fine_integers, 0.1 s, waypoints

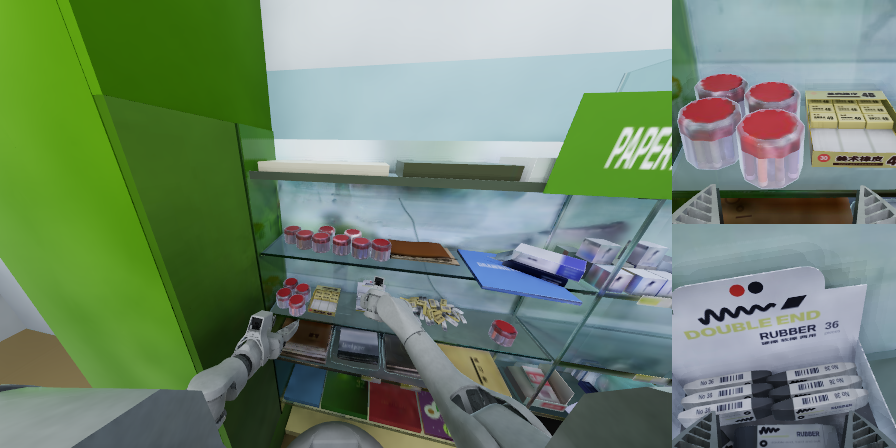R 462 -162 27, 74 -15 -66, -28 -95 -10, 73. L 280 193 101, 89 -18 -42, -20 -98 0, 79. Base. Camera -231 25 675, 93 -1 -36, -1 -100 2
46183,-16232,2732,28000,-4694,12847,7282,28010,19258,10074,25463,-2620,16282,7873,0,0,0

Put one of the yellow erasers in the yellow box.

46342,-16223,2902,27980,-4702,12866,7406,28016,19251,10036,25511,-2514,16317,7908,-6,-2,-1
